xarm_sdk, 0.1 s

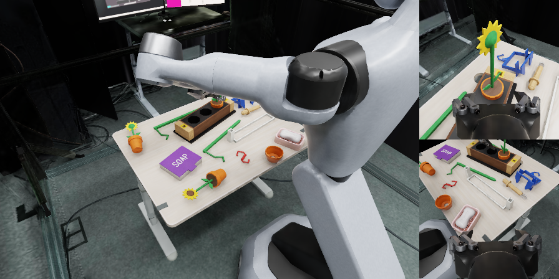R 309 -346 212, 32 46 -83, 78 -62 -4, 90. L 612 7 127, 42 -56 -71, -79 -61 1, 84. Camera -252 611 825, 62 -41 -67, -56 -83 -1
right.set_servo_cartesian([308.9, -345.7, 212.2, -177.3, -33.9, 50.1])
right.set_gripper_position(850)
left.set_servo_cartesian([612.4, 6.9, 127.3, 178.9, -44.5, -51.9])
left.set_gripper_position(794)

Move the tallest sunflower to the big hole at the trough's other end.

right.set_servo_cartesian([308.9, -345.6, 212.3, -177.3, -33.9, 50.1])
left.set_servo_cartesian([617.8, 4.6, 126.0, 179.8, -44.8, -52.7])
left.set_gripper_position(785)
